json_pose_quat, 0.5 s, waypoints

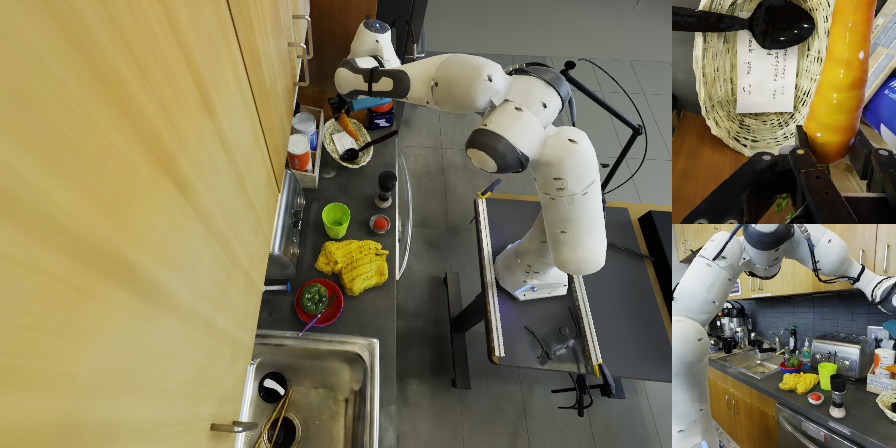R 572 -449 302, 25 -2 -97, 84 50 20, 33. Camera 532 422 1226, 3 -45 -89, -100 -6 -1
{"arm": {"position": [0.572, -0.449, 0.302], "rotation": [0.113, 0.495, 0.860, 0.053], "gripper": 0.033}}

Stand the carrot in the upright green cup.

{"arm": {"position": [0.591, -0.297, 0.336], "rotation": [0.305, 0.515, 0.781, -0.181], "gripper": 0.000}}
